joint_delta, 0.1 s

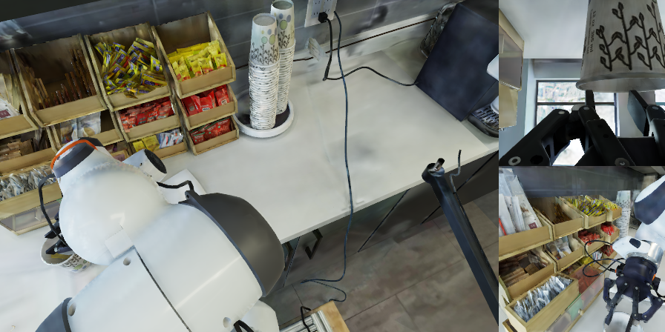R joints 66 2 -49 -139 82 122 -133, 441 325 128, -1 87 -50, -100 -1 0, 40. Camera 0 -6 860, 52 -21 -83, -39 -92 -1

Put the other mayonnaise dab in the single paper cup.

R475335523440349637682491
